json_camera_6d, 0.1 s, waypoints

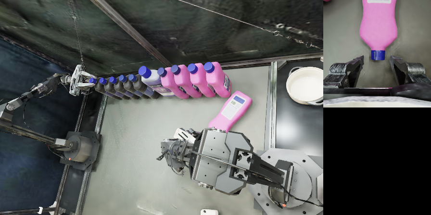R 173 124 823, 69 0 73, 62 52 -59, 54. L -322 -126 1028, 95 8 -30, -16 96 -24, 25. Camera 823, -51 -29 -81
{"right": {"position": [0.173, 0.124, 0.823], "rotation": [0.377, -0.853, -0.361, 0.620, 0.522, -0.586], "gripper": 0.054}, "left": {"position": [-0.322, -0.126, 1.028], "rotation": [-0.270, -0.279, -0.921, -0.158, 0.957, -0.244], "gripper": 0.025}}

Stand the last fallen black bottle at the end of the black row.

{"right": {"position": [0.180, 0.122, 0.826], "rotation": [0.389, -0.845, -0.366, 0.610, 0.535, -0.585], "gripper": 0.054}, "left": {"position": [-0.322, -0.123, 1.032], "rotation": [-0.278, -0.284, -0.918, -0.153, 0.956, -0.249], "gripper": 0.000}}
